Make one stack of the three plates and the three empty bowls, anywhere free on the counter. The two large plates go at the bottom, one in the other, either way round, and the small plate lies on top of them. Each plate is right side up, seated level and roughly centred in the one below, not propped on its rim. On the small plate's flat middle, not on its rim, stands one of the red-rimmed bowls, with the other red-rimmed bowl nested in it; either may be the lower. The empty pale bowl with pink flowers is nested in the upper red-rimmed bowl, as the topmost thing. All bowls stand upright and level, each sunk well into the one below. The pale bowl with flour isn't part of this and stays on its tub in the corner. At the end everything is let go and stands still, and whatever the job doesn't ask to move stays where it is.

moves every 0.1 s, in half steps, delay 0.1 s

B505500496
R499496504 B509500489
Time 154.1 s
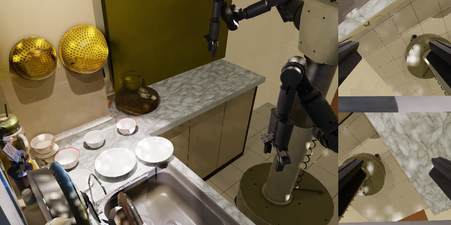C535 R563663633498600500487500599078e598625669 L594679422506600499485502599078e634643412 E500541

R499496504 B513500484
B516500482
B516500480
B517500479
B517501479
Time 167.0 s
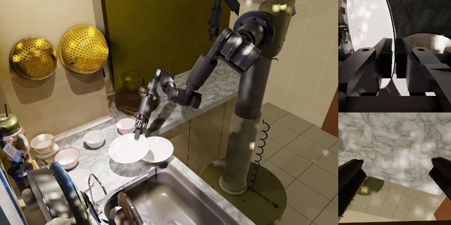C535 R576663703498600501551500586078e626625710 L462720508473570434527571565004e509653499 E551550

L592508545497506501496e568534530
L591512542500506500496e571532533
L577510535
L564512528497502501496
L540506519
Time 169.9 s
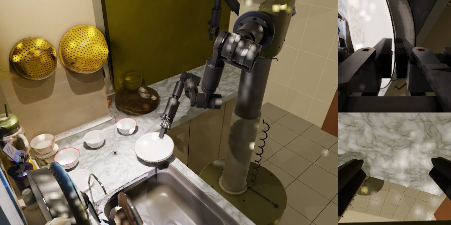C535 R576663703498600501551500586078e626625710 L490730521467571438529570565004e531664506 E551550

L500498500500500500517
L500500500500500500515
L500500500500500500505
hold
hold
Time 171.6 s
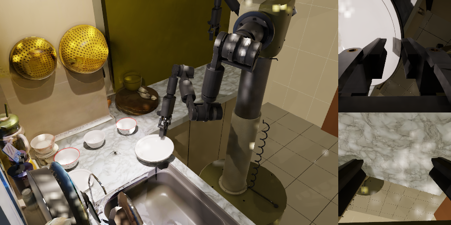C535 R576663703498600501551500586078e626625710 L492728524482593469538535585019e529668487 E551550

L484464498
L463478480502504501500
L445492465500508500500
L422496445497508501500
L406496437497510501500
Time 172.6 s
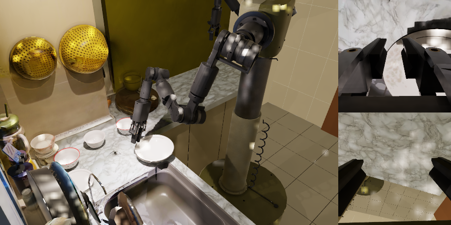C535 R576663704498600501551500586078e626625710 L456722501478592469551538577019e510658470 E551550

L397508432497512501500
L395512431499512502500
L398516434499510502500
L400520437497510503500
L403520438497510503500
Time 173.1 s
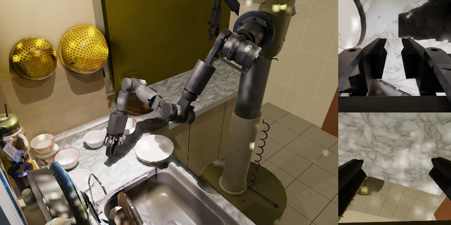C535 R576663704498600501551500586078e626625710 L428727482474591469558541570019e501648460 E551550

L421518449499508502500
L436512461499506502500
L458506476
L474502488
L489500496
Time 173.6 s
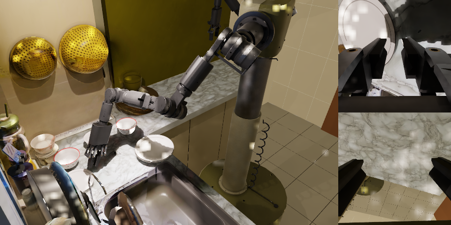C535 R576663704498600501551500586078e626625710 L411731469472591468562542566019e495641461 E551550

L495498502
hold
L499496504
L499496504
hold
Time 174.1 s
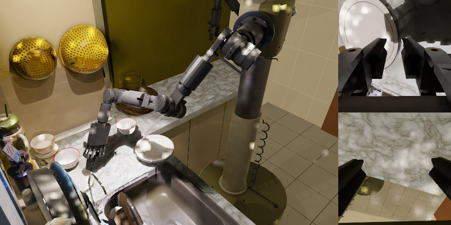C535 R576663704498600501551500586078e626625710 L410731469471591469561542567019e494641461 E551550

hold
hold
L499508497
L496518494
L493532489500502500500
L492540486
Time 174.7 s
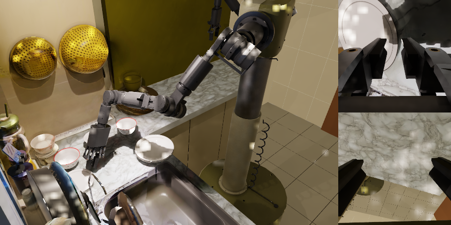C535 R576663704498600501551500586078e626625710 L409734469471591469562542566019e494641462 E551550

L490528488
L491514490
L490508492
L490504492
L495502496
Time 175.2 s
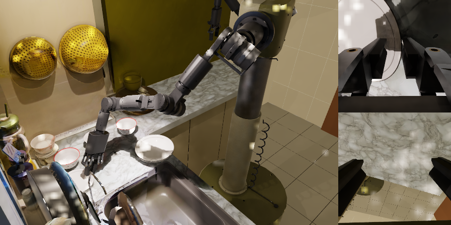C535 R576663704498600501551500586078e626625710 L407740465471591469562542566019e494641464 E551550

L498500499
hold
hold
hold
L499500502500500500480
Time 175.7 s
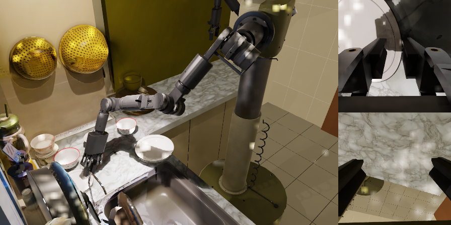C535 R576663704498600501551500586078e626625710 L407740465471591469562542566019e493640465 E551550

L499500502500500500480
L500498500500500500489
L502500501500500500491
L500500500500500500491
L500500500500500500491
L500496500497500503491
L500494500493500506491
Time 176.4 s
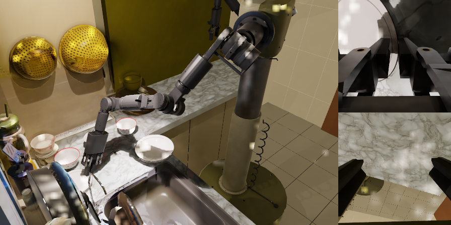C535 R576663704498600501551500586078e626625710 L406739465471590469562543566010e494641465 E551550

L500490500484502513491
L501484498477502521491
L503474499471502527492
L501464498465500532494
L500460500466502528500
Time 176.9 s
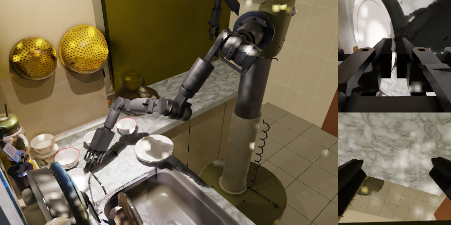C535 R576663704498600501551500586078e626625710 L406734465455575452551566556004e498646465 E551550

L499456504472504524500
L502448501484502515500
L503444503493500508500
L521454512
L540466525500498500499
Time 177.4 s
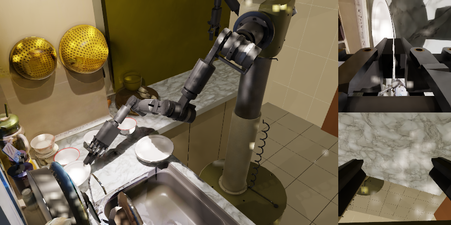C535 R576663704498600501551500586078e626625710 L407722466444559441540581543002e501650468 E551550

L570480541500494500499
L590490555500494500499
L606498565501494498499
L611498569500492500499
L611500569500492500499
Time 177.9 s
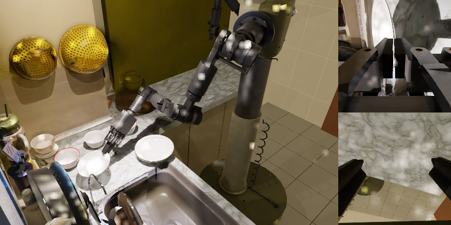C535 R576663704498600501551500586078e626625710 L429718479448559438538581545002e508656472 E551550

L611500569501494498499
L610500571501494498499
L611500569500492500499
L610500571500492500499
L609498568501494498499
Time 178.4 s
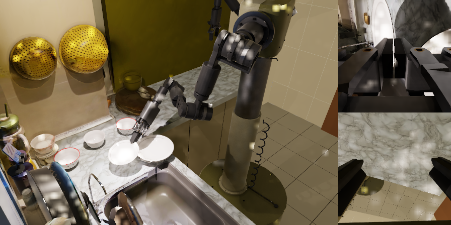C535 R576663704498600501551500586078e626625710 L459718498452559435535581548002e520663487 E551550

L608500570503494499499
L608500566500492500499
L589502554
L571504546503496499499
L545506528
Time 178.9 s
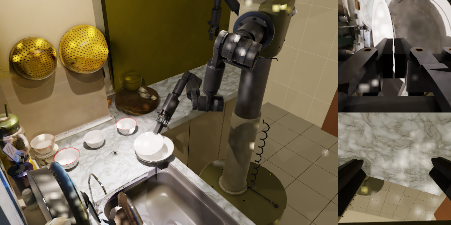C535 R576663704498600501551500586078e626625710 L485718514456560433532580550002e533666503 E551550

L524510515
L509506505
Le511500506
Le509500503
hold
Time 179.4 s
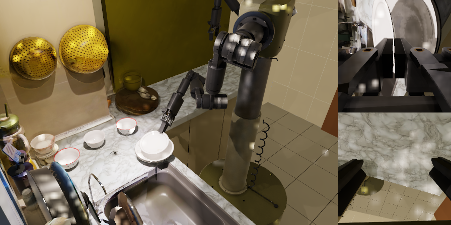C535 R576663704498600501551500586078e626625710 L490720517457560433532580551002e538666507 E551550

hold
hold
L500504500
L497508501499498502499
L496520500499498504499
L496532500500498504499
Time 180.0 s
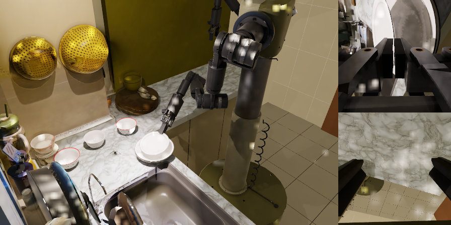C535 R576663704498600501551500586078e626625710 L490722517457559432531580551002e538666508 E551550

L497528501
L500522500
L500518500
L500514500
L500508500
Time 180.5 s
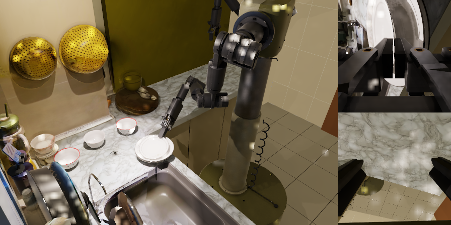C535 R576663704498600501551500586078e626625710 L489728517457559432529581551002e539665508 E551550

hold
hold
hold
L500500500500500500519
L500500500499500502519
L500498500499500502517
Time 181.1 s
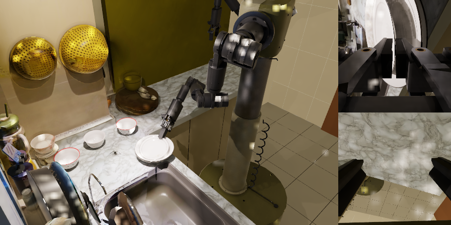C535 R576663704498600501551500586078e626625710 L489729517457559432529581551009e539665509 E551550

L500498500500500500505
hold
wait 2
L500500500503500497500
L502500501508500495500
L501500503516500491500
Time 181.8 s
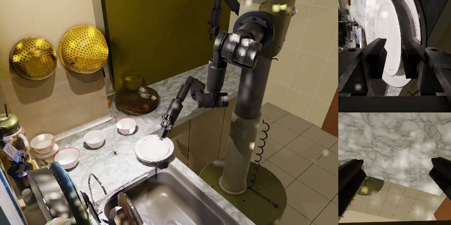C535 R576663704498600501551500586078e626625710 L489728518457561434530579554019e539666506 E551550

L500500504525500486500
L503502503532500482500
L505502504537500480500
L504500501532500482500
L502498501525500486500e483504453
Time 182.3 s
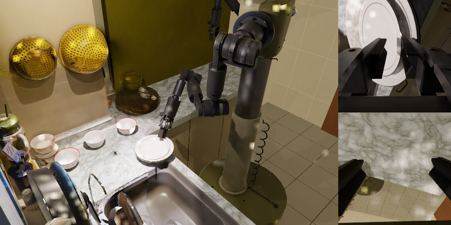C535 R576663704498600501551500586078e626625710 L490728519467581452540558571019e538669496 E551550

L505486508514500490500e482498478
L507472511508500496500
L496464511504504500500
L485462507501508498500
L460468494501512498500
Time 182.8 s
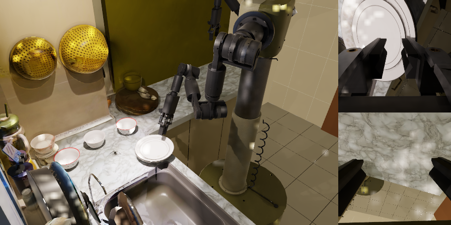C535 R576663704498600501551500586078e626625710 L490722521472587460545549575019e533669490 E551550

L439476481503514499500
L416478469503518499500
L402478466503522499500
L394482463503524499500
L394488463503526499500
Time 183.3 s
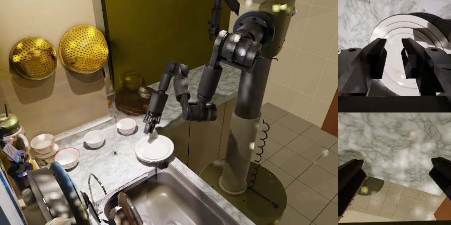C535 R576663704498600501551500586078e626625710 L470717514467588466558547567019e522665482 E551550

L391492461501524498500
L392496462501524498500
L391496461503526499500
L394498465503526499500
L394500465501524498500
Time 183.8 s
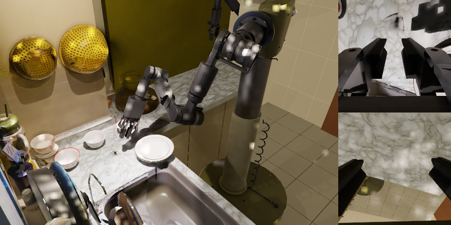C535 R576663704498600501551500586078e626625710 L441717504462589476574545551019e508655466 E551550

L393502466501524498500
L392504464503524499500
L392506464503524499500
L396508465501524498500
L401508467501522498500
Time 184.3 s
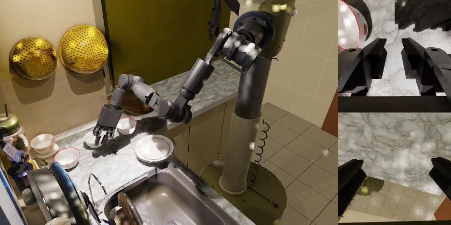C535 R576663704498600501551500586078e626625710 L413720493460590484585543532019e498644458 E551550

L417504476503518499500
L432500483502514501500
L457500488500510500500
L474496497502506501500
L487496501
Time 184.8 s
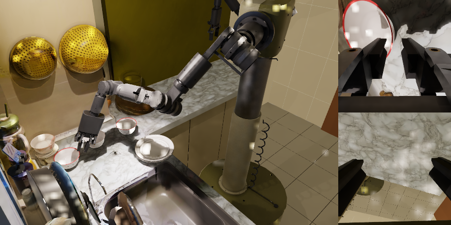C535 R576663704498600501551500586078e626625710 L396722486460591490589541520019e491636460 E551550

L495496502
L497496503
L499496504
L499496504
L499496504
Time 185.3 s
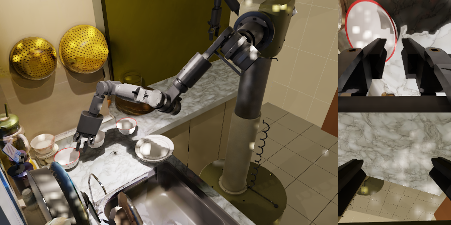C535 R576663704498600501551500586078e626625710 L394722486460591490589541520019e490635460 E551550

hold
hold
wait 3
L497508501500500500510
L493514502500500500510
L487528500501500498507
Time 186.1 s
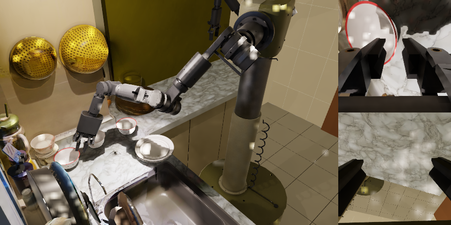C535 R576663704498600501551500586078e626625710 L394722486460591491589541520024e490635461 E551550

L483538500
L484532503
L488526498
L491520501
L493514502
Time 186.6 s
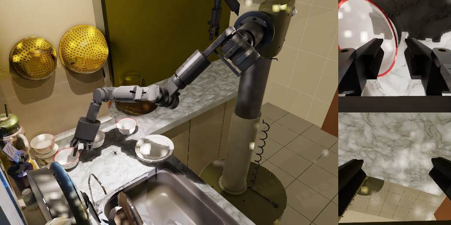C535 R576663704498600501551500586078e626625710 L390731486460591491589541519028e488634468 E551550

L496508500
hold
hold
hold
L500498500500502500472
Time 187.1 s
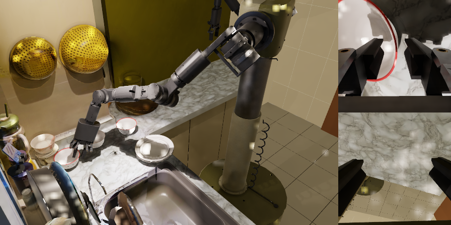C535 R576663704498600501551500586078e626625710 L390732486460591491589541520028e488633471 E551550

L500498500500500500472
L500500500500500500483
hold
hold
hold
